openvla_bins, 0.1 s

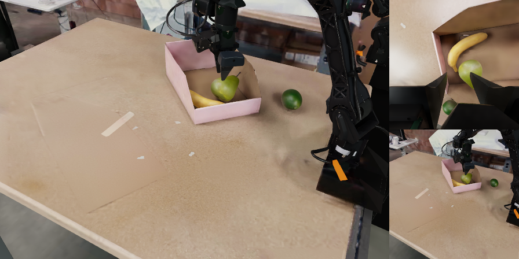R 76 -160 934, -3 81 59, -20 -58 79, 41. Camera 579, 3 -78 -63

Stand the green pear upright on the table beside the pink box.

131 124 133 127 117 126 255
